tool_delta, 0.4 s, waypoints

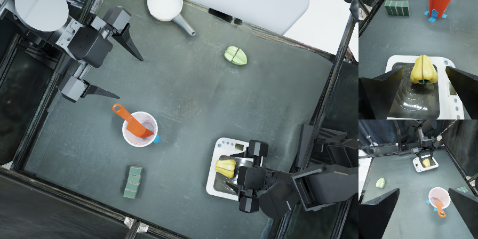R -105 463 125, 67 63 -40, -52 2 -85, 86. L 155 686 -91, -65 75 12, 18 0 98, 74. Camera 774, 0 100 8, 100 0 0

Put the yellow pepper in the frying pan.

R500500500 L483500519500500500499
